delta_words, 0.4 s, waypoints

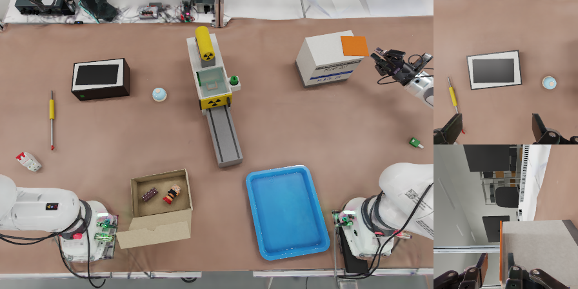R 656 882 736, -68 0 73, 0 100 0, 26. L -497 592 673, -2 100 6, 100 2 1, 84. Camera 1053, -1 94 35, 100 1 0

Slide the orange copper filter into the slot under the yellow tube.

R left 31 away 38 cw 1 close 1 L right 0
